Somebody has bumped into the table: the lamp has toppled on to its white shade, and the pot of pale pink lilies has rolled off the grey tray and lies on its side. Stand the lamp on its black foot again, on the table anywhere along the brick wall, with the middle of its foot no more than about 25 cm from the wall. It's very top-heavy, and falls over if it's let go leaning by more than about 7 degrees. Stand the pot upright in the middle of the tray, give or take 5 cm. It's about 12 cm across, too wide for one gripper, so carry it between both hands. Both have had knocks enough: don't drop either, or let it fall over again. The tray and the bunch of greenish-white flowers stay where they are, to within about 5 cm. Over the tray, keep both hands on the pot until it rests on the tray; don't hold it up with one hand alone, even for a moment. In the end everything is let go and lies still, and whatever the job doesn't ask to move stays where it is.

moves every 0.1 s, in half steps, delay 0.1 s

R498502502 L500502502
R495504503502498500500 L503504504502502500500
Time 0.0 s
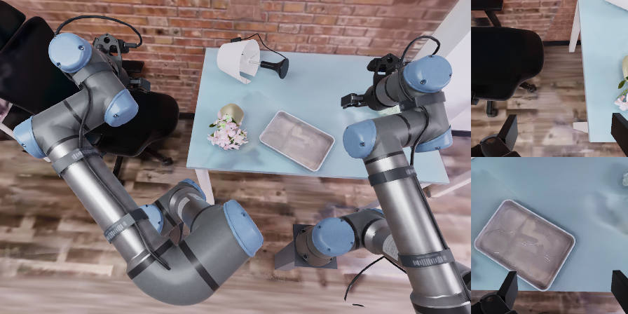C562 R598662387503589545600499496088 L416656397501587550600503494087

R484514511505490495500 L508514511504508501500
R475522517507482493500 L513522516506514501500
R458534527512472489495 L522538526511522502500
R447542533516468487495 L529546533515528501500
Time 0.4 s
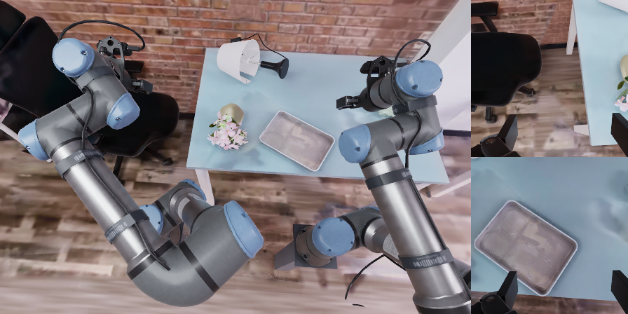C562 R594665389502588548600496504087 L418659399503585552599504488087

R436552539519462484491 L535556540519534502494
R435552544519460484500 L535558542519536502494
R433554544519458484493 L535560544519536502492
R433554544519460484500 L535562544519536502500
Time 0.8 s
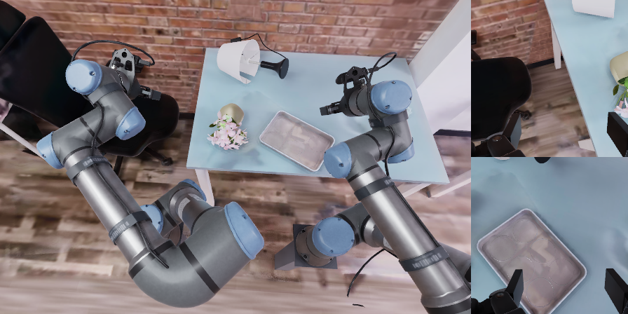C562 R582676397496580559594483529078 L425671407515579560594508466081

R433556542519460482493 L537562544519536502495
R433556542517460482500 L537562542519538502500
R433558542517458482493 L537560542519538502495
R433558544517460484500 L535560542519536502500
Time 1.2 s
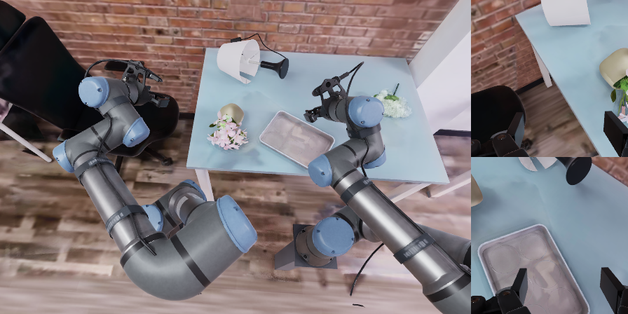C562 R569686405488574566581469549071 L431682415529571564583515446076

R433556542519460484493 L537562542519536502495
R431558542519460484500 L537562542519536502500
R431560540519460484492 L537562542519538504494
R431564540517460484500 L537562544519536504500
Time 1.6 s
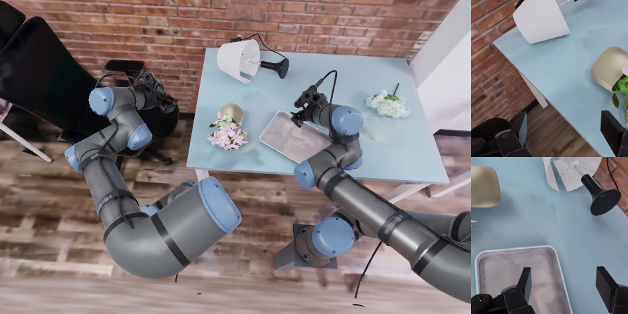C562 R557696413478567571562454563063 L438693423542564564568524431071

R432566538517462484491 L539562541517536503494
R432570538517462484495 L539562541517536503500
R432572538517462484490 L541564541519536502494
R430574538515462485495 L543566540519536502500
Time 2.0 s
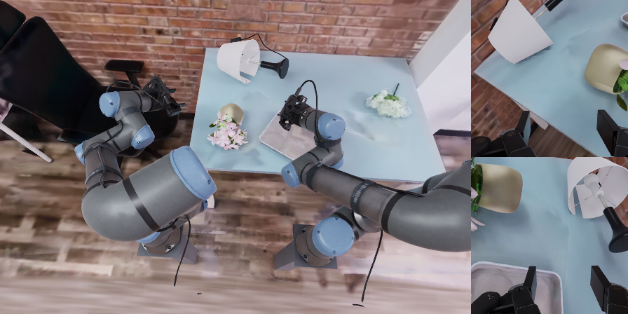C562 R546707419468562571544443569054 L444704430554559560552533421065

R430574536515464485490 L547568540519536502492
R430572538515464485495 L547568540519536502500
R434568536516466487490 L547568540519536502492
R436566535516466487495 L547566540517536503500
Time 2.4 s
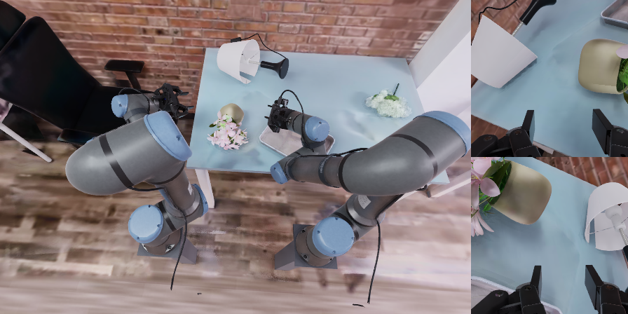C562 R531722427456558568518431570044 L453718438568552552531544416057

R449556529514474489493 L549566539517536503492
R460544522510478490500 L549568539519536502495
R478526513505488495500 L546566538519534502492
R485514507504492497500 L542562536517532503500
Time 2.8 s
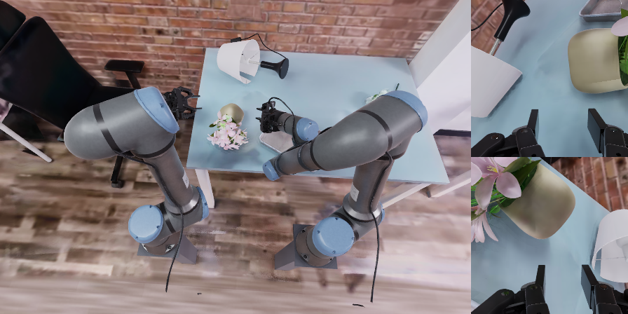C562 R524730431450557566505426567037 L461729444576549542513553416049

R496506503 L534550528513526502495
R498502502 L527540521510520500500
L517522513506512499500
L510512508502506500500
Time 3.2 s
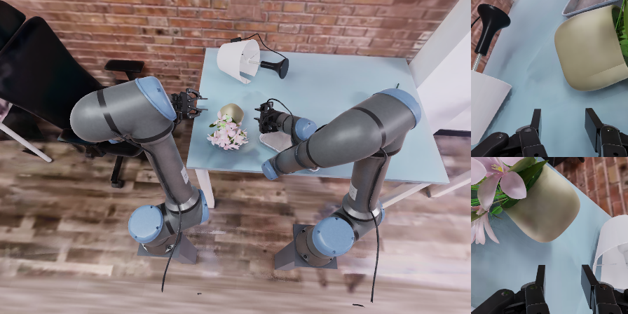C562 R523731431449556565503425566037 L467737449582546534499560420044

L503504504
hold
hold
hold
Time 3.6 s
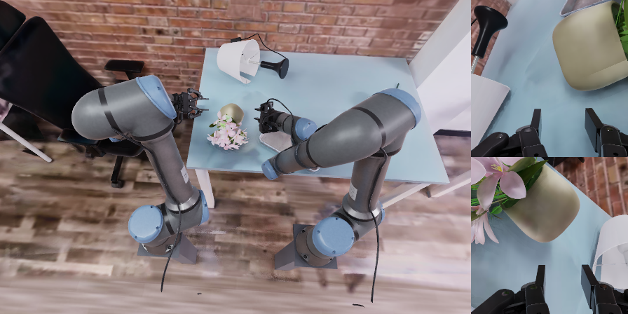C562 R523731431449556565503425566037 L467738450582546533498560420044

hold
R496502503500498500533 L502504498500500500490
R495504503500496500533 L505508497500498500490
R484512511506490499531 L515524493496494499491
R475518515509484496518 L522538489491492498500
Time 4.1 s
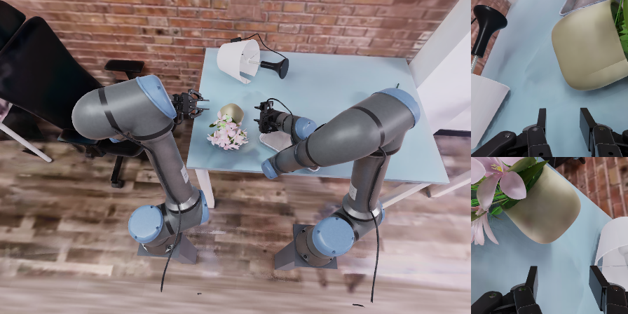C562 R522732432448556564501425566058 L468739449582546533499560420034

R466524523511476496505 L529550484489490498500
R462526524511474496500 L531552484489488498500
R462528524512474498500 L534544485492490500500
R460530522512478498500 L534536487494494499500
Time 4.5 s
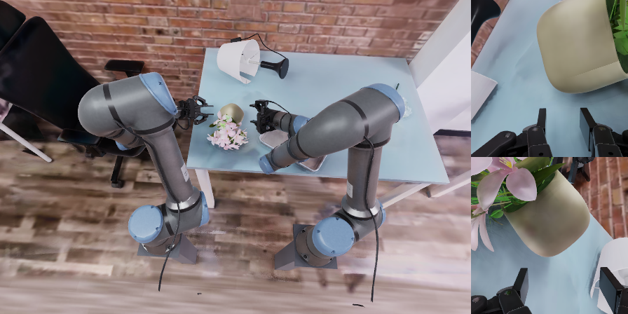C562 R516736436440553560490421560069 L473748447580547536505555417034

R465528517508486498500 L530524488
R465526511506492499500 L528518488
R468522504 L519510492
R473518505 L515506495
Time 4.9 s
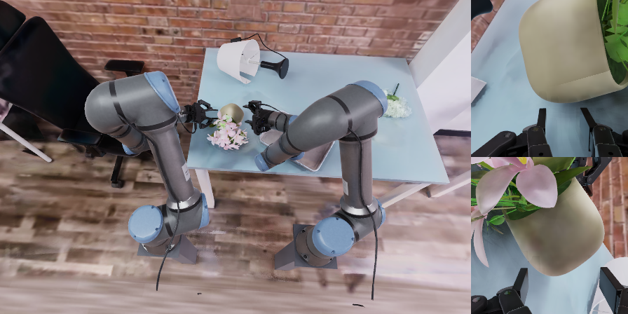C562 R509741439435550557484418555069 L479752445580548536506554416034

R480512504 L506502499
R486508503 L504502499
R492504502
R496502501
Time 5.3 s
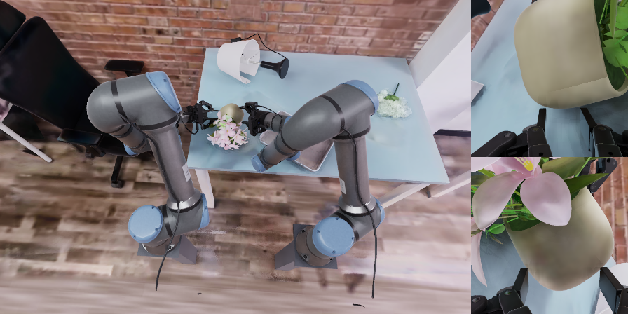C562 R506743440435550557484418555069 L480753445580548536506554416034

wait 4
R498500500 L502498500
L504498499
R496502501 L505498497
L504498497
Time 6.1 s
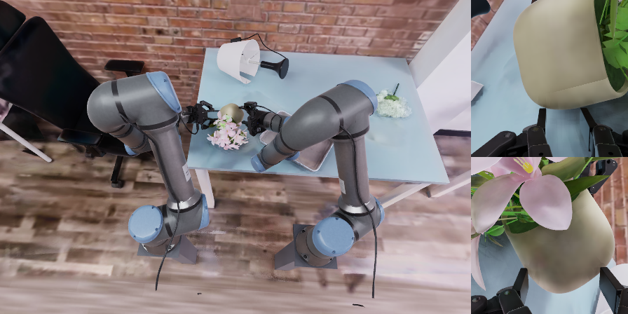C562 R506743440435550557484418555069 L480753445580548536506554416034

hold
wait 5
L502498500
R498500500 L504498499
L504498499
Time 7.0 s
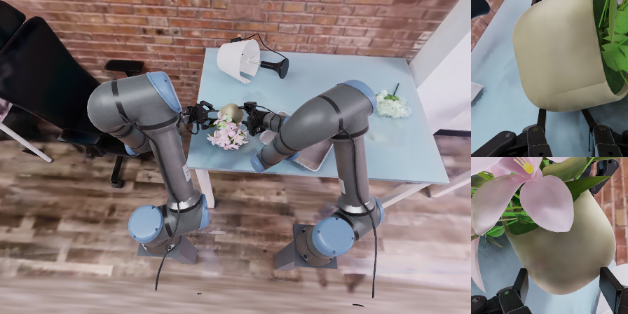C562 R505744440435550557484418555069 L481752444580548536506554416034

hold
hold
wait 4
R498502500 L502500500500498498500
R496502501501502504500 L504500499497496496500
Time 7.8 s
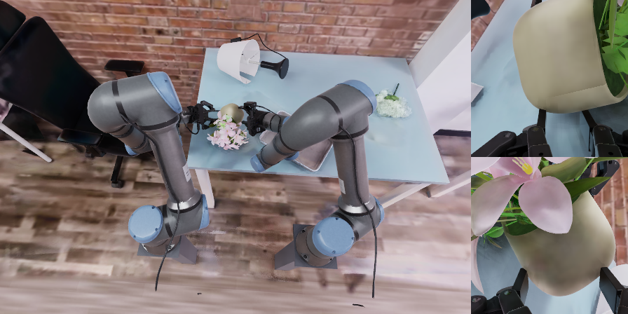C562 R505744440435550557484418555070 L481752444580548537506554416034

R496502501
hold
R496500499 L504500497
R496500499 L504500497
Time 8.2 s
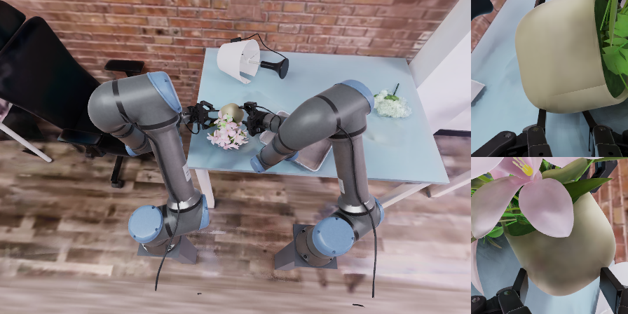C562 R505744440435549558486417554070 L481752444580548538508553416034

R496500499 L504500497
R496498499 L504500497
R496498499 L504500497
R496500499 L504500497
R495498497 L504500497
R495498497 L504500497
R495500497 L504500497
R496500499500498498500 L504500497500502500500
R496498499 L504500497
R495500497
R495500497 L504500499
R495500497 L504500499
R498500498 L504500499
L504500497
L504500497
L504500497
L504500497
L504500497
R498494498 L504494497
R498488498 L504488497
R496474499 L504474499
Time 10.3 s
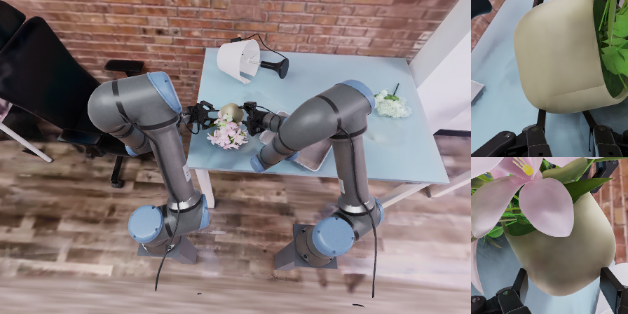C562 R505744440436550558485417555070 L481752444579548537508553415035

R496464499 L504464499
R495456497 L504456499
R495454497 L504454499
R495456497 L504456499
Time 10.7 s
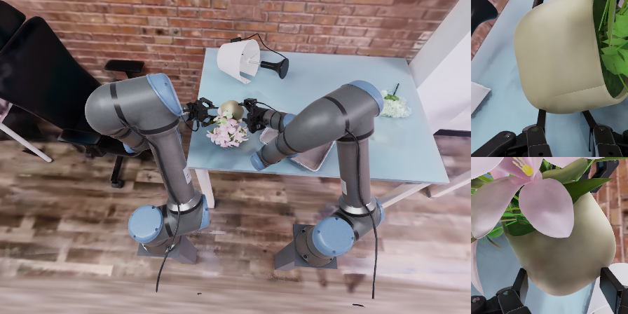C562 R505737440436550558485418555070 L481745444579548537508553415035

R496458499 L504458499
R495474497 L504474499
R497486496 L504486499
R497498496 L504496499
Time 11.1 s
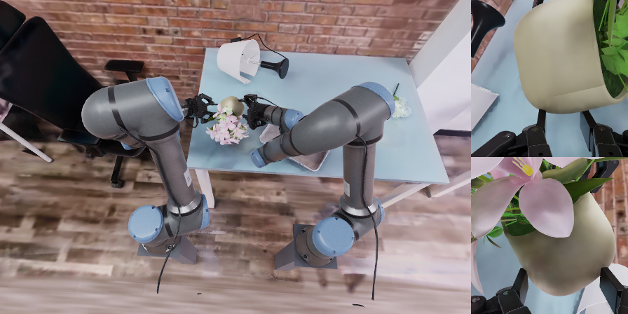C562 R505732440436550558485418555070 L481740444579548537508553415035

R496498499 L506496499
R496498499 L504496499
R496498499 L504498499
R495498497 L506498499
R495498497 L506498499
R495498497 L504498499
R495498497 L504498497
R495498497 L504498497
R495498497 L504498499
R497498496 L506496499
R499498496 L507496496
R505498493496500503500 L513496493498502500500
R512496489493500505500 L518494490495504503500
R523496483489504508500 L530490486489506506500
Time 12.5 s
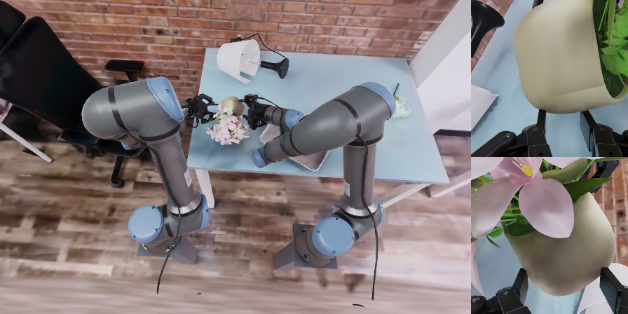C562 R506732440435550557487418556070 L482740443579549536507551415035

R531494480486504511500 L537488482487508509500
R544494473482508514500 L548486476482510512500
R549492470479508516500 L556484473480510514500
R554492465477510517500 L561482469477512517500
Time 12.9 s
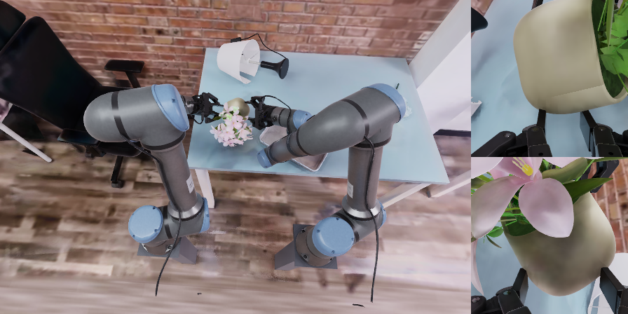C562 R513731436434551555494423564070 L488738440577557528500544410035

R556492464477510517500 L561482469477512517500
R556492464475510517500 L563482469475512515500
R556494466475510517500 L564484471476510515500
R555496467475510517500 L562486473476510515500
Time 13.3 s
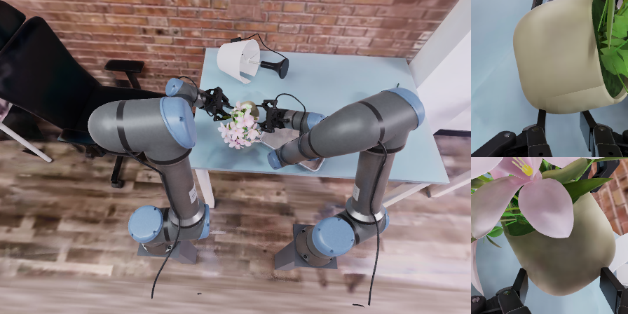C562 R525731429432553552508436576070 L500735434571570511488527404034

R555496467477510519500 L562488473477512517500
R553498469477510519500 L560490476475512517500
R551500471475510519500 L559492478475512517500
R550502474475510517500 L557496480475512515500
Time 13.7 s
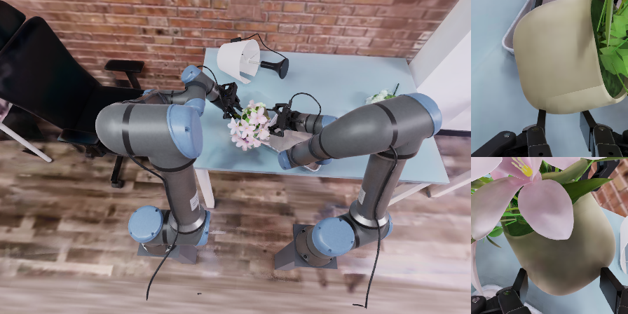C562 R534731425430552549519448583070 L509734430563577497480512403034

R550502474475510517500 L557496480475512515500
R550502474477510517500 L557498480475512515500
R548502474475510517500 L557498480475510517500
R548504474475510517500 L558500482475510517500
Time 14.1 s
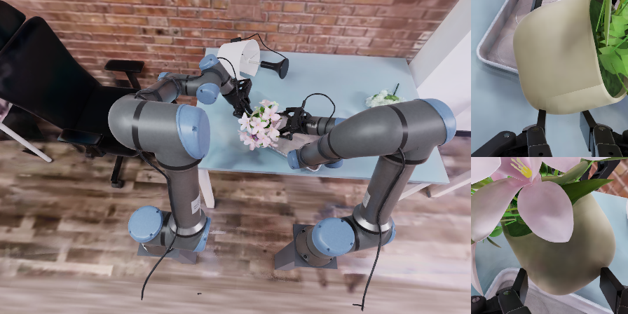C562 R545732419428552545531467589070 L520733427553582477472492404034

R548504476475510519500 L558502482475512517500
R548504476477510519500 L558504482475512515500
R548508476477510519500 L558506484475512515500
R549512478477510517500 L558512484475510517500
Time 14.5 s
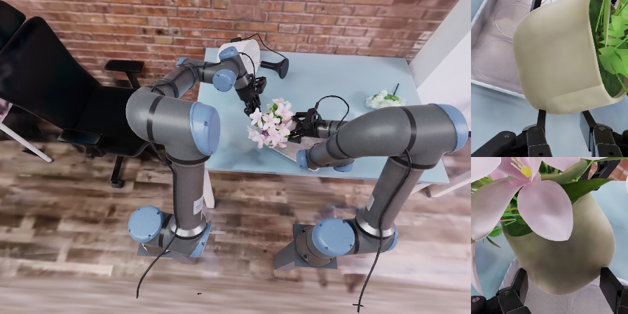C562 R553733416425551542539483590070 L529733424543583463467476409034

R549516480475510517500 L558514486475512517500
R549520480475510517500 L558518486475512517500
R549522482475510517500 L561520488475512517500
R550524484477510517500 L559524490475510517500
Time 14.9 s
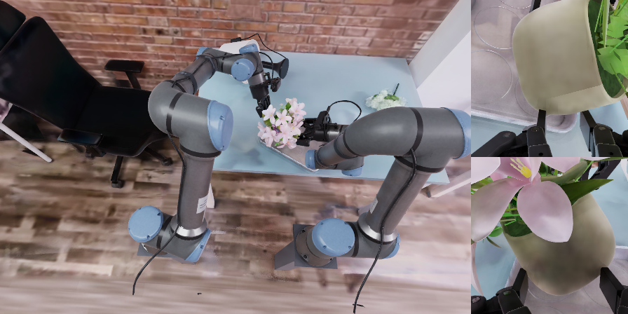C562 R563738411422549539547504588070 L540736422529579446465456417034

R548522484477510517500 L559526490475510517500
R546524485479510516500 L557528489475510515500
R544526485479510516500 L555530489476510515500
R538530488482508514500 L549534490482508512500
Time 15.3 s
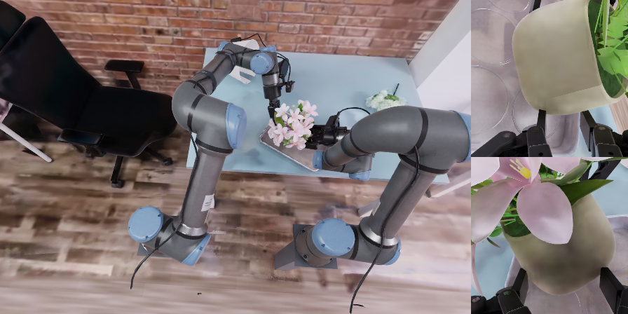C562 R571742409420547538551520584070 L549739421518573434465443426034

R533530491486506511500 L543536489485506509500
R525530493493502505500 L531536490491504506500
R519528494495502503500 L527534491493502504500
R511522496 L516528491
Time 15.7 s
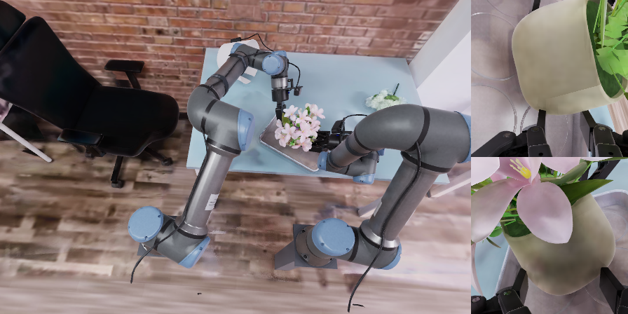C562 R577748407419545537552530580070 L555745420512569428466435432034

R508516498 L513522493
R504508499 L509512494
L507508495
L505504495
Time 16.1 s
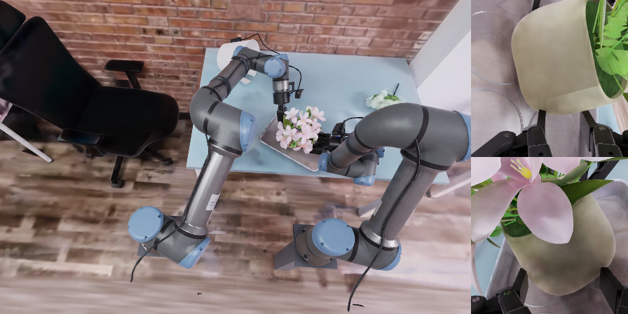C562 R578751406419545536553531579070 L557748420511568428466434433034

L505504495
L505504497
L505502497
L505502497
L505502495
L505502495
L505502495
L505502497
L505502497
R498500502 L505504497498500500500
R498502502500500502500 L505506497
R498504502 L505508495496500503500
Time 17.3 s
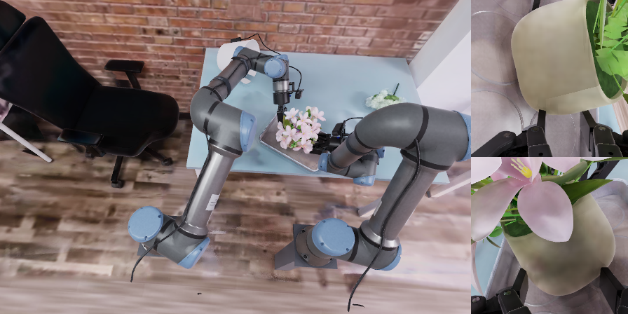C562 R579752406419545536553531579070 L557749420511568427466434433034

R498502500 L505508495
R498502500500498502500 L505508495
R498502500 L505508495
R498502500 L505508495
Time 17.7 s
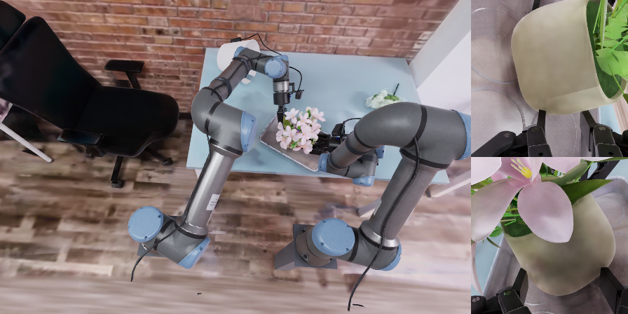C562 R579753406418545536552532579070 L557750420510567427467433434034

R498502500500500502500 L505508495
L505508495
R498502500 L505508495498500500500
R500502500 L505508495
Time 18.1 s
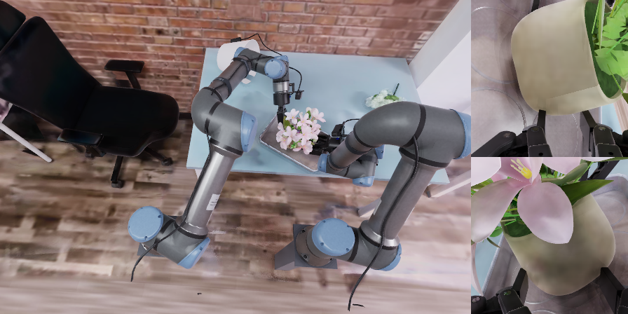C562 R578754406418544536552533579070 L557751420510567427467433434034

R500502502 L505510495
R498500502500500502500 L503508495
L503508495
L503506495
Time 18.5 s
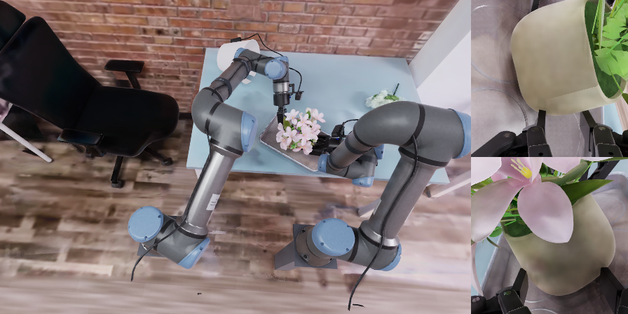C562 R578755406418544536552533579070 L557752420510567427467433434034

R498496500 L504504497
R500496500 L504504497
L504502497
L504502497
L504502497
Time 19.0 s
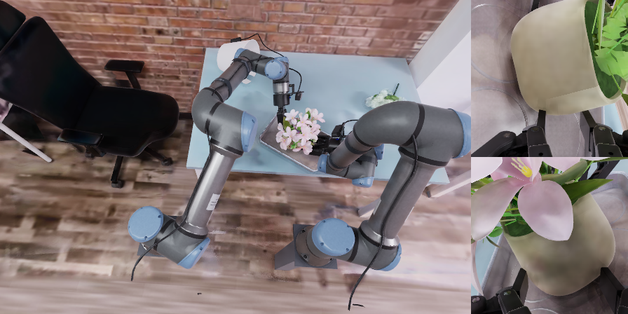C562 R579755406418544536552533579070 L557752420510567427467433434034

L504502497
L504502497
L504502497
L504504497
L504502497
L504502497
R498498502 L504504497
R498500502 L505506497
R498502502 L505508495
R498502500 L505508495
L505506495
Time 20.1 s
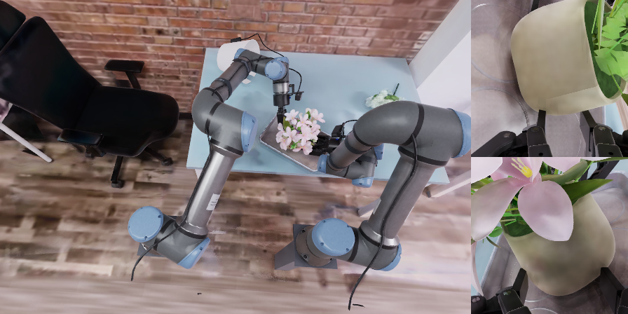C562 R579755406418544536552533579070 L557752420510567427467433434035

L505504495
L505504495
L505504495
L505504495
L505504495
L505504495
L505504495
L505504495
L505504495
L503504495
L503504495
R502498500 L502504498
R504498497 L498502498
R505496497 L493498504
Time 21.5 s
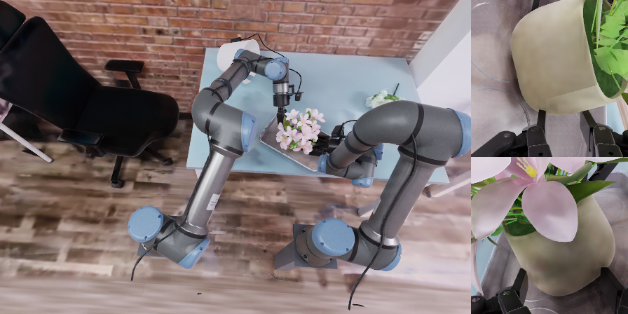C562 R579755406417544536552533579070 L557752420510567427467433434034

R507494496 L485496507
R515488491 L473486518
R520484488 L466478523
R525478485 L462472526
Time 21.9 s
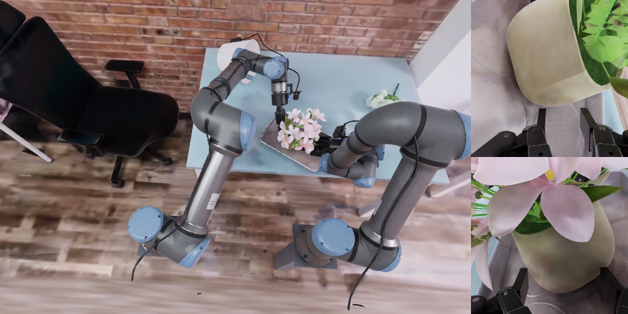C562 R580755405417544536552533579070 L554751421510567426467432434034

R529476484 L464472525
R529476482 L473482518
R527476484 L484488511
R518484488 L493494505
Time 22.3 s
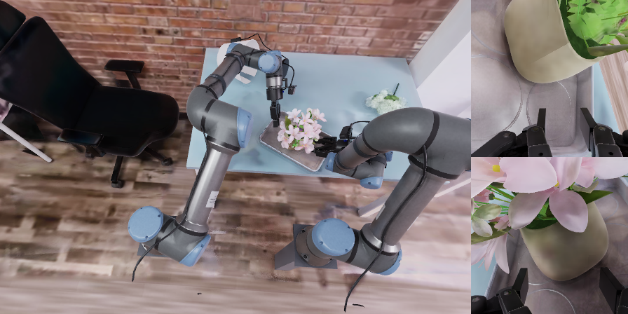C562 R585751402417544536552533579070 L549748424510567426467432434034

R511488494 L496496503
R504494499 L496498503
R502494500
hold
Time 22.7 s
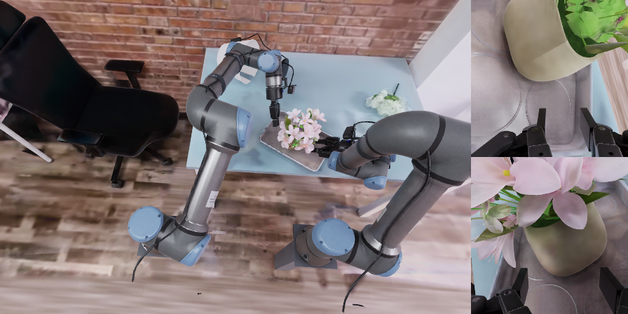C562 R587749401417544536552533579070 L548747425510567426467432434034

hold
hold
hold
hold
hold
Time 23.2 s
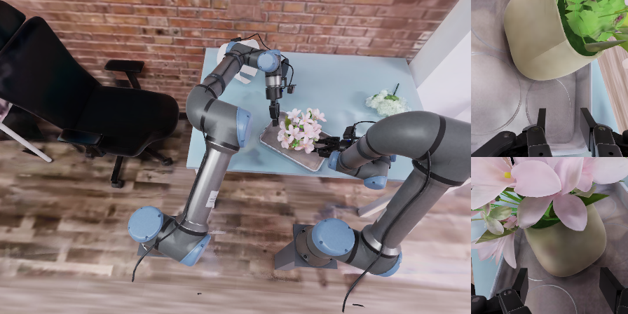C562 R587749401417544536552533579070 L548747425510567426467432434034

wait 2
R502500500 L500498502
R504498499 L498496502498500502500
R516492497 L490490512500496502500
R525484495 L484490520501492504500
R541474492 L477484537504478501500
R549468490 L477476547507466503500
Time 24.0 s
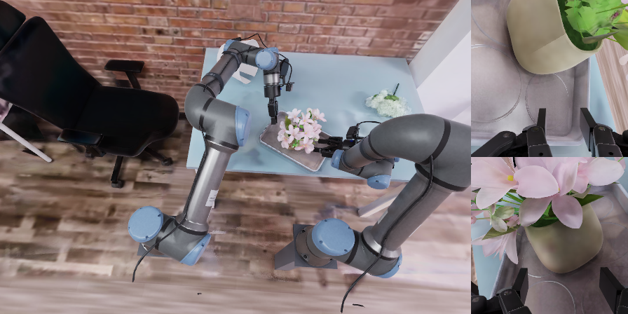C562 R591747400417544536552533579070 L546745428512567427470432433034

R559464488 L475472560506446501500
R562464485 L476470564506436499500
R562464485 L473468567503428495500
R558466486 L470462563503426493500
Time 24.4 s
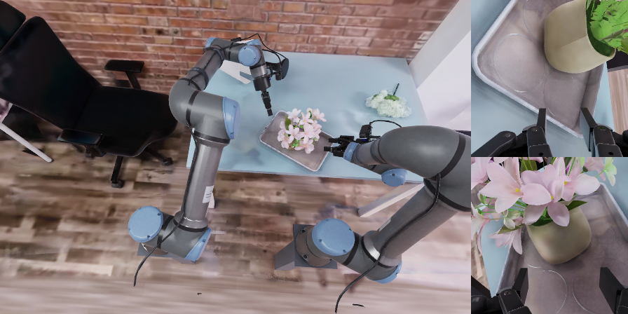C562 R602740397417543536552533579070 L541739440539570440499435424034

R547472491 L468468564499426494508
R537478493 L470470563497428496508
R524488495 L473486567494432499511
R514492497 L475494570494432501500
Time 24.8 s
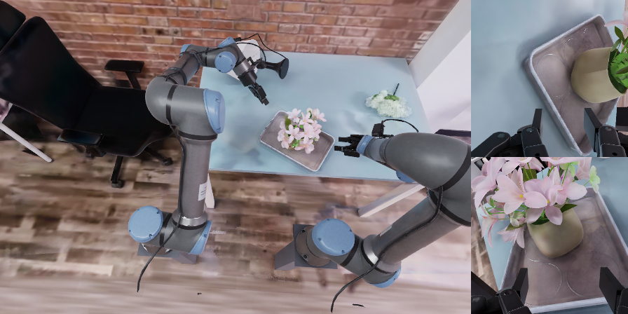C562 R610736395417543536552533579070 L535734452563568463532434432042

R504498499 L480502571492434500508
L481498569490434500505
L480494561487438495508
L477488558486438493500
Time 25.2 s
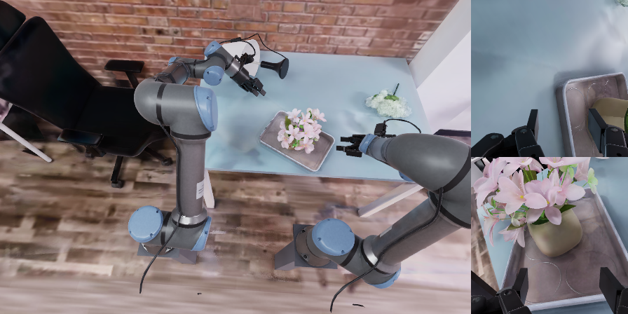C562 R610735395417543536552533579070 L531734465574567488556430455050

L475480548485440487508
L474476542485442485500
L473478540484444483508
L474484542484446483500
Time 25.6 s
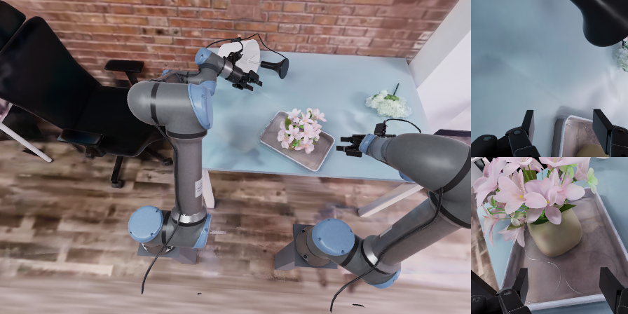C562 R610735395417543536552533579070 L527731472579561509561423480058

L477492547484446481507
L478502551484446481500
L480506553483446477500
L480506551485446475500
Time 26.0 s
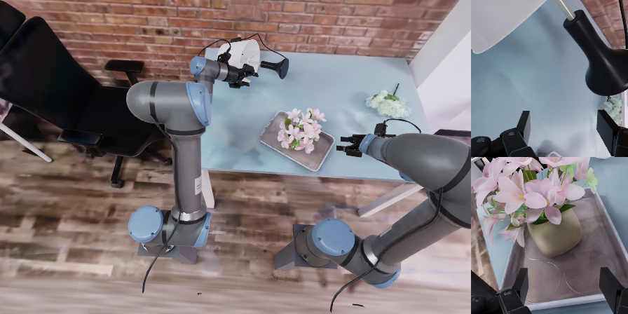C562 R610735395417544536552533579070 L522729481579553532553416508065

L478500543485448468500
L477496537487450464500
L476490525488456460500
L475488519489458457500
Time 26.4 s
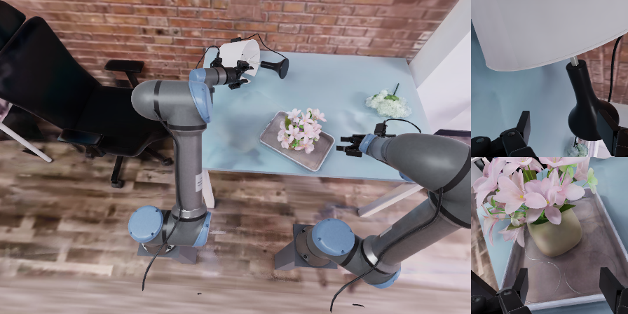C562 R610735395417544536552533579070 L518727489575540553528409530066

L480486510493468463500
L485490505494476469500
L492496500496488480500
L496502499498494488500
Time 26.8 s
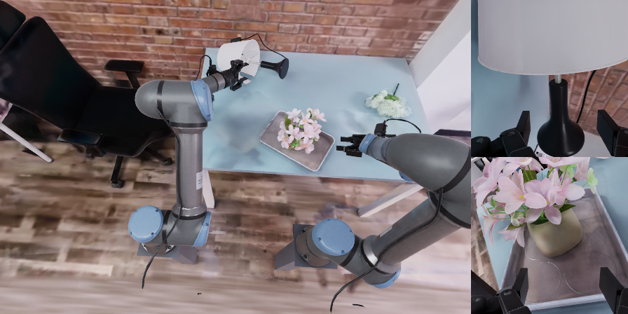C562 R610735395417544536552533579070 L515724491570526566501407536066

L498504500
L500506500
hold
L500504500
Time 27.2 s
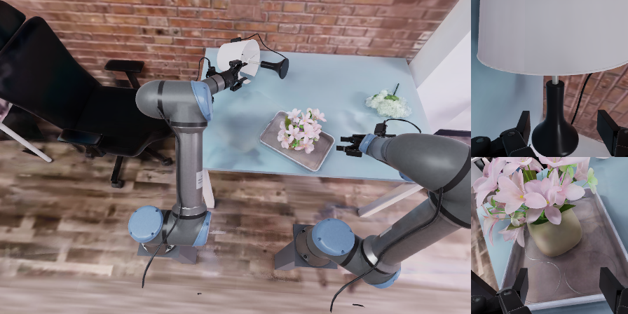C562 R610735395417544536552533579070 L514724491570524567497407537066

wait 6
L505502503
L507504505
L526510519
L543516530
